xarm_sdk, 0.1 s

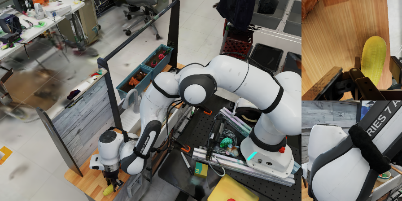R 490 456 139, -8 20 -98, -98 16 11, 46. Camera 88 700 1267, 38 -54 -75, -82 -57 0
arm.set_servo_cartesian([490.4, 456.1, 139.1, 173.3, 10.5, -100.3])
arm.set_gripper_position(434)

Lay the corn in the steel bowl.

arm.set_servo_cartesian([494.5, 461.9, 132.9, 173.6, 11.5, -100.9])
arm.set_gripper_position(435)
